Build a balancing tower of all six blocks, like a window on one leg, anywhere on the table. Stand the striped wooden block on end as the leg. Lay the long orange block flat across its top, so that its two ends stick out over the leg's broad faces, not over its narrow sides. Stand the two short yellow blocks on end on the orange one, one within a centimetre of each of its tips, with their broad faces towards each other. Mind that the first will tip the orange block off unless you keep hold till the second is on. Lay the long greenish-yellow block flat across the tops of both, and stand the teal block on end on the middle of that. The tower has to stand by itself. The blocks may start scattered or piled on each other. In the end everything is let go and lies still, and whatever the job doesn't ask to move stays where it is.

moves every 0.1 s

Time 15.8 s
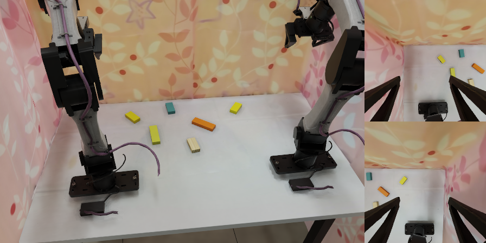C540 R599608481493588547599502511090 L424608460495589546599500511090

R490505500
R481510499500499498500
R466518499
R458520498
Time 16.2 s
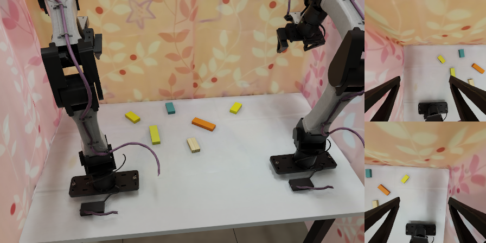C540 R591613481493589545599500515090 L424608460495589546599500511090

R449524500504503500493
R443527502505504501493
R439529504505505501493
R438529506506507502500
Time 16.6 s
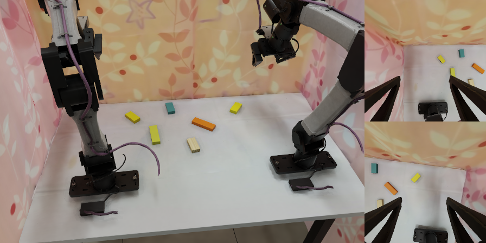C540 R570624478491589544598500522081 L424608460495589546599500511090

R437531509506508502495
R436533509505508502500
R435533509505508502494
R434532509505507503500
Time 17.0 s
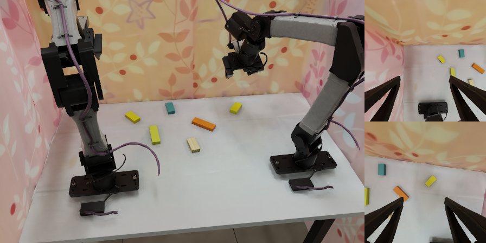C540 R547637478491589545597499522075 L424608460495589546599500511090

R434532508505506503495
R432531508506505503500
R430527509506505503495
R427524509507504504500
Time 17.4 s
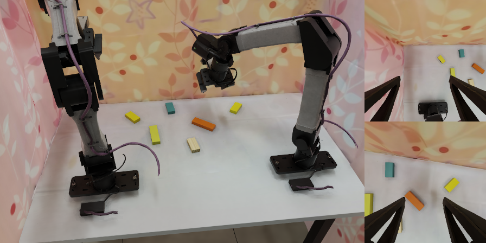C540 R525651478492589545597497523069 L424608460495589546599500511090

R431522509506504505495
R437523507506503504500
R444521506505503503500
R449519505504503502500
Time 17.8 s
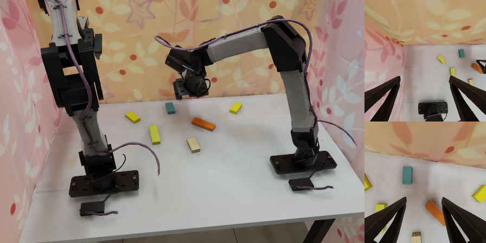C540 R504661478490588547597499523065 L424608460495589546599500511090

R457518505504503502500
R464517505503502501500
R474517505503502500495
R480517506503502499495
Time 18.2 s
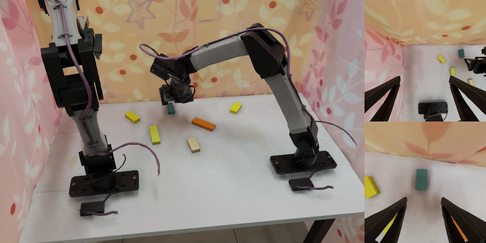C540 R493667479488587548597501522062 L424608460495589546599500511090

R489514506503502499500
R494511506503502499500
R497506504
R498503504
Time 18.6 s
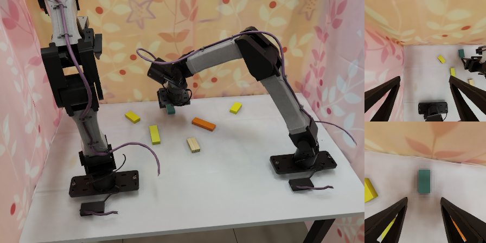C540 R491670480489587549598501522061 L424608460495589546599500511090

R499502503
R499502502
R500502502
R500503502
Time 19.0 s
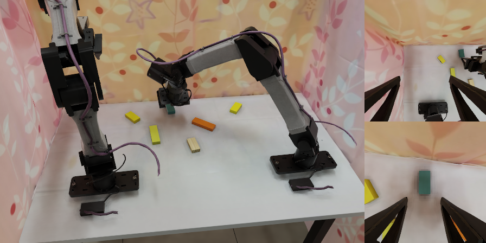C540 R491671481489586550598500521061 L424608460495589546599500511090

R500502501
hold
hold
hold
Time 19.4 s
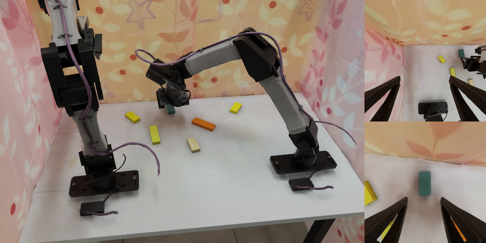C540 R490671481489585551598500521061 L424608460495589546599500511090

hold
R502501499
R502501499
hold
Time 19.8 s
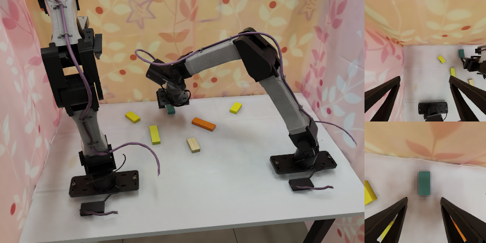C540 R491671481490586551598499521061 L424608460495589546599500511090

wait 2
R500505503
R499511505
R498518509
R496522513499499501500
R495521514
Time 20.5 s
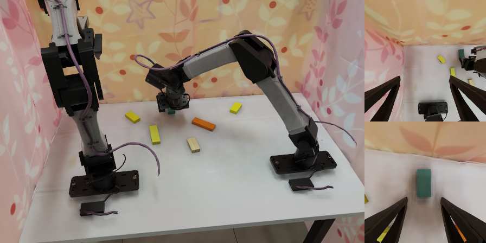C540 R491676482492586550598497520061 L424608460495589546599500511090

R495517514
R493511511500499503500
R492507508499498503500
R493504505499498503500
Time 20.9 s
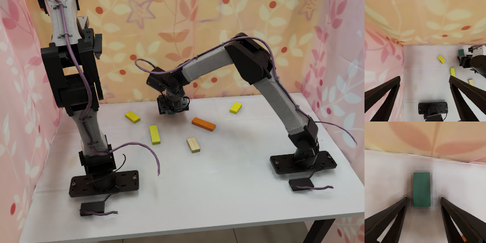C540 R491681484492586550598497520061 L424608460495589546599500511090

R494501504499498503500
R495500504499498503500
R495500503499498502500
R496500503
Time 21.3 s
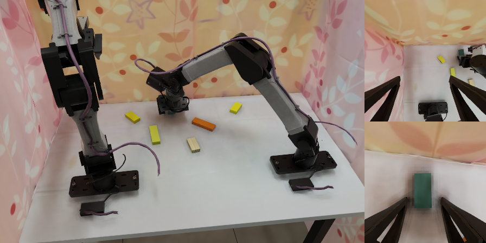C540 R490681485492586550598498520061 L424608460495589546599500511090

R496500503
R497501502
R497501502
R498501500
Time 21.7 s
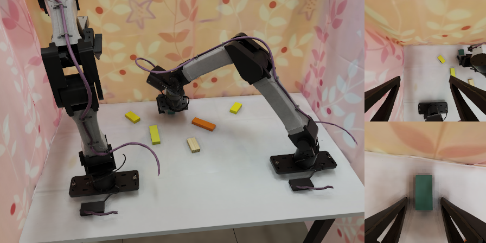C540 R490681486490586550598499521061 L424608460495589546599500511090

hold
hold
hold
hold
R500500500500500500460
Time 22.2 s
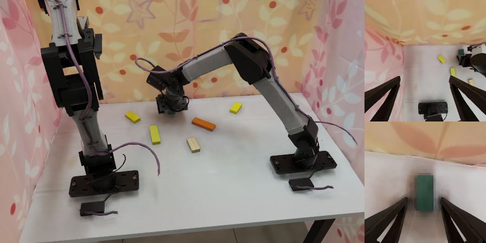C540 R489681485490586549598500521051 L424608460495589546599500511090

R500500500500500500460
R501489499500500500471 L508506498498499499500
R502479499500500500483 L517512497495499499500
R516471493500499500483 L530521494491498499500
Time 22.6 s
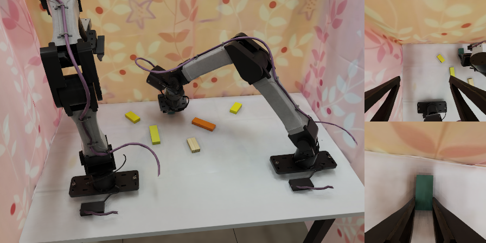C540 R490680485490587549598499522029 L427610460496590543599500510090

R529463488501498500483 L538526491489496498500
R550465478501497501490 L546532486486493498492
R559468475502496503490 L550537483484491498492
R565478473502495504490 L554540481482489498492
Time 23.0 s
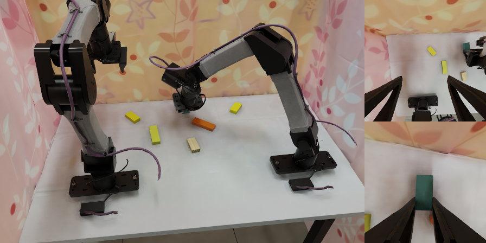C540 R507674477491588547597496525029 L445620458499595531600498508082

R564485475502494504490 L554544481480487499500
R561488475502494505490 L554546482479486499494
R559488475502493505490 L554547482478486499500
R555488476503493506490 L554545482479486499494
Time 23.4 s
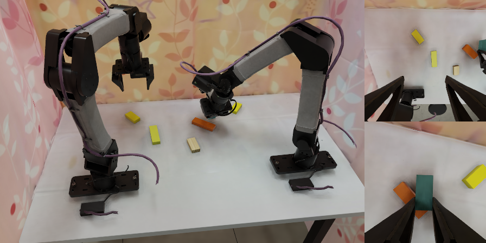C540 R531673467489588546595497530029 L465634454499599511599500513074

R552489477503493505490 L557544483480487498500
R547493479502494504490 L559544482480488497494
R543497480502494503490 L560543482480488496500
R535507483501495502490 L557540483481489496495
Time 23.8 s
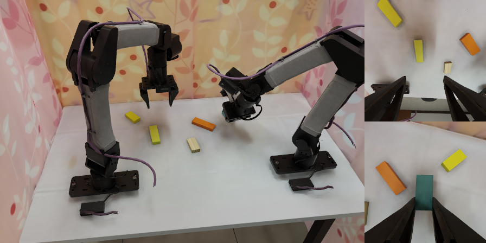C540 R547671460484587547594499534029 L484650449500600491598502520068

R530515485500495501490 L555535484482490495500
R517520491500497501490 L551528487485491495495
R508521495501497502490 L548524489486492495500
R499515499502498503490 L540522489487493496500
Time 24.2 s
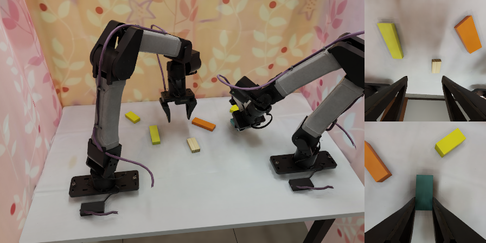C540 R554678456484587546593498537029 L499661447505597477597501525063

R497511501502499504490 L534521488488494496500
R497505502502500504490 L525519488490495498500
R498501502502500503490 L519517489492496499500
L512514491494497499500
